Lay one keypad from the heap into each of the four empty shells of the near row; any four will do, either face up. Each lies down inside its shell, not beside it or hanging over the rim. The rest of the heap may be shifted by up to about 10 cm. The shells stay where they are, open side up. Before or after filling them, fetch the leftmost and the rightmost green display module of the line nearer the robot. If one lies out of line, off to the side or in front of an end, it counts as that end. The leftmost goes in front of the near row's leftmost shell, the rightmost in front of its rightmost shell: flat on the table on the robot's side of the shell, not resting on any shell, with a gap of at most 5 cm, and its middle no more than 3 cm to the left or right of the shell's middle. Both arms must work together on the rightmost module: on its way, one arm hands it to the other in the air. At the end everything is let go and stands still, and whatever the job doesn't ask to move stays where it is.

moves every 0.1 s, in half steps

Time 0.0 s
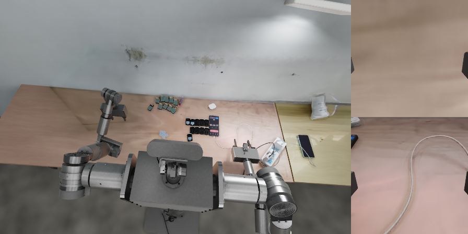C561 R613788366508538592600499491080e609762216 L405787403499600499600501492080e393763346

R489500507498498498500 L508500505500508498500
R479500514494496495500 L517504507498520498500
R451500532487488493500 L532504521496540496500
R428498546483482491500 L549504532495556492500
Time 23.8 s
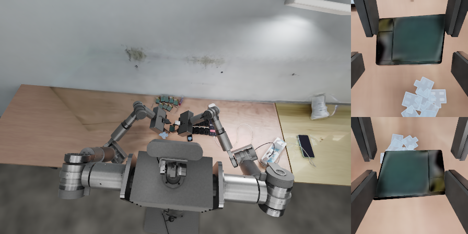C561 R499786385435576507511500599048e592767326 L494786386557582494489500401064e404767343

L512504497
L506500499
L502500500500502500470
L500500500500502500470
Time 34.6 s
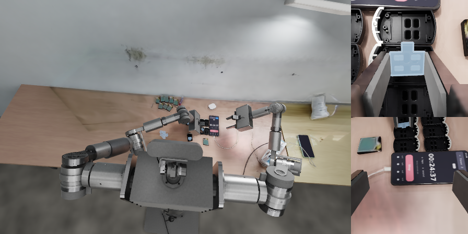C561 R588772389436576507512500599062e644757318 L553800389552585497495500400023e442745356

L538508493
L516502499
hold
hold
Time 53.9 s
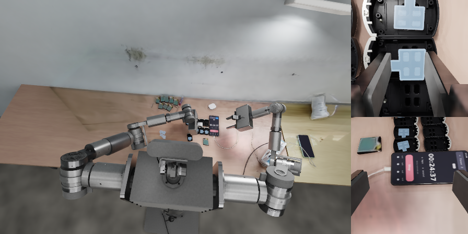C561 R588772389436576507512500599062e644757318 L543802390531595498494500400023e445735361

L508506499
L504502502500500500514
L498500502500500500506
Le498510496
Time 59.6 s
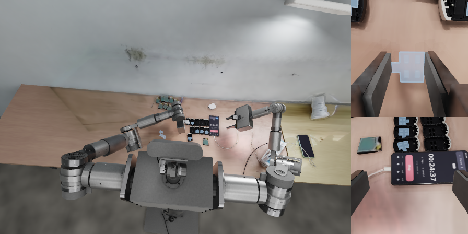C561 R588772389436576507512500599062e644757318 L518797391517599500504500400023e435743360

L580514499503532492500
L582526495502510498500
L562520493
L538512493
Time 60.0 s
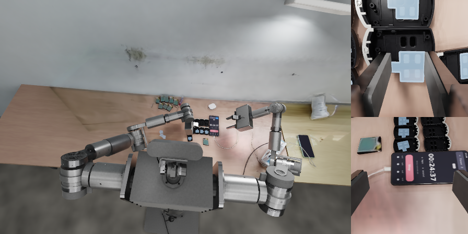C561 R588772389436576507512500599062e644757318 L532801390520598499494500400023e445739359

L514504503
L500498504
hold
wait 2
L502502500
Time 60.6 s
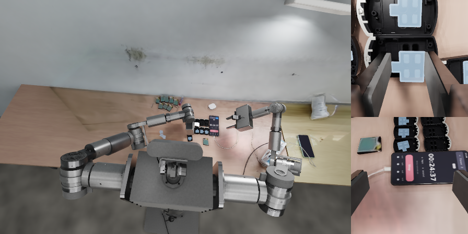C561 R588772389436576507512500599062e644757318 L534802390520598500494501400023e445736361

L506502499
L506500499
L506500501
L504500502500500500514
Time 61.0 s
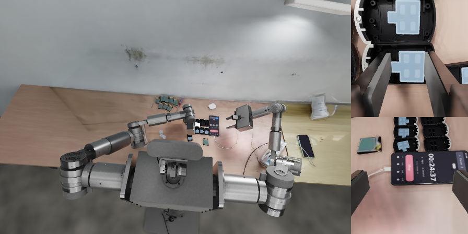C561 R588772389436576507512500599062e644757318 L535802390520598499494501400028e446733362

L500500502500500500506
hold
hold
hold
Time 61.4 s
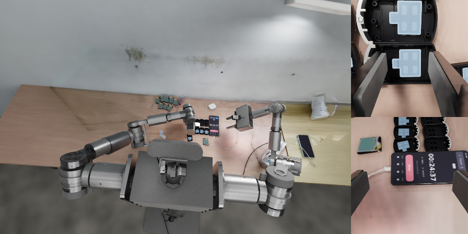C561 R588772389436576507512500599062e644757318 L535802390520598499494501400030e446733363

hold
L496486500
L490472501
L470444501500500500509e482516500
L452420502500500500509e470520503
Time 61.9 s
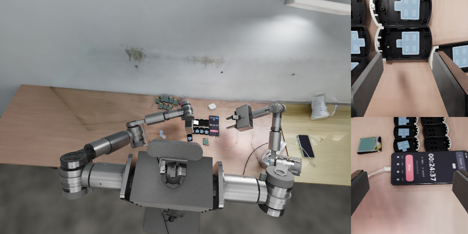C561 R588772389436576507512500599062e644757318 L532795390519598500494501400036e444734363

L440426497500500498526
L423438496502500498524
L440460501500500498513
L462478503500500500508
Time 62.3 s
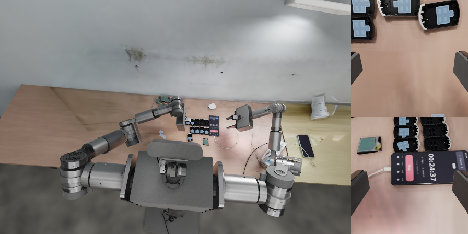C561 R588772389436576507512500599062e644757318 L518782389520598499494500400068e433737366

L482492502e496512494
L498496500e505512492
L502500496
hold
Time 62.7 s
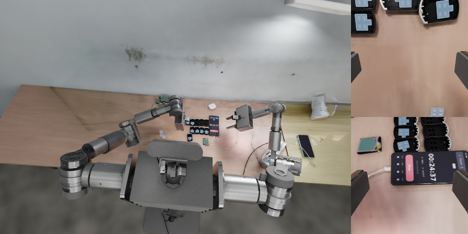C561 R588772389436576507512500599062e644757318 L516781389520598499494501400069e433738366

hold
hold
hold
hold
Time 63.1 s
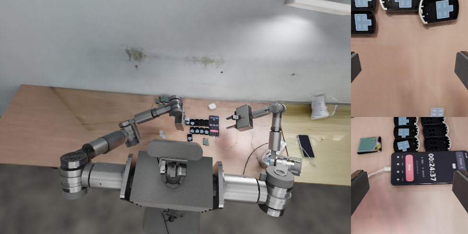C561 R588772389436576507512500599062e644757318 L516781389520598499494501400069e433738366

hold
hold
hold
hold
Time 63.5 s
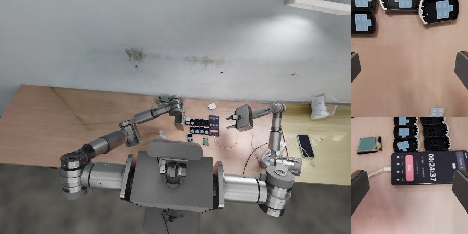C561 R588772389436576507512500599062e644757318 L516781389520598499494501400069e433738366

hold
hold
hold
hold
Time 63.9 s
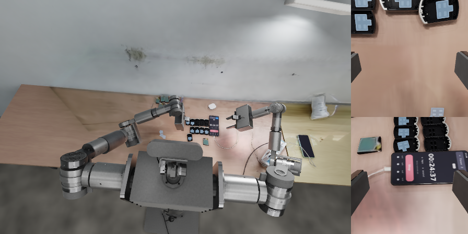C561 R588772389436576507512500599062e644757318 L516781389520598499494501400069e433738366

done
